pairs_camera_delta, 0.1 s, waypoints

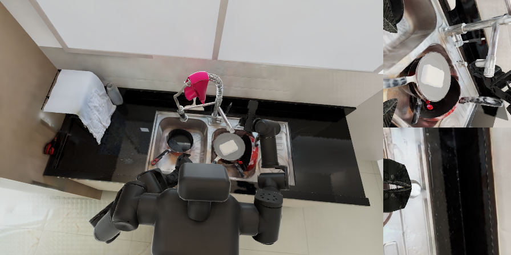R 333 -40 1346, 9 -9 99, 98 20 -7, 0. L 39 180 1141, 57 -29 77, 71 65 -28, 95. Camera 1258, 2 -41 -91

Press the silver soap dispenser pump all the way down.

R: position x=+6 y=-1 z=+25 rotation rx=-0.1 ry=+0.5 rz=+0.1 | L: position x=-1 y=+0 z=+0 rotation rx=+0.0 ry=+0.0 rz=+0.1 grip=-1
